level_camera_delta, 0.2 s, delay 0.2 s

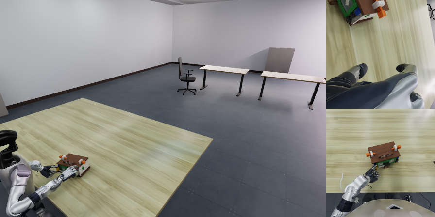R -605 894 935, 16 62 76, 54 -70 46, 43, tips -2 68 136, 0 125 134, -12 81 87, -26 81 86, -39 85 77. L -860 1035 1112, 88 0 47, 1 100 -2, 36, tips 1 73 135, 0 124 135, 12 82 88, 27 82 88, 40 85 79. Camera 1109, 0 41 91, 100 0 0

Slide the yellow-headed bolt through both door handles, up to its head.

R500500500500500500502t500501500i500499500m500500500r500500500 L510499496501500501494t500500500i500500500m500500500r500500500l500500500
